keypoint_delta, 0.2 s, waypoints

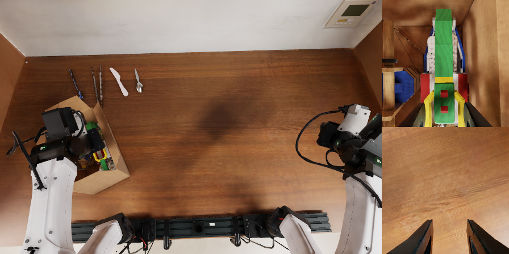R 426 587 228, 20 71 67, 96 1 -29, 30. L -322 643 197, -18 91 37, 89 -1 45, 33. Camera 793, 0 93 36, 100 0 0

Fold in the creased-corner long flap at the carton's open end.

R500500500504500499495500501 L497455494504501502496500499
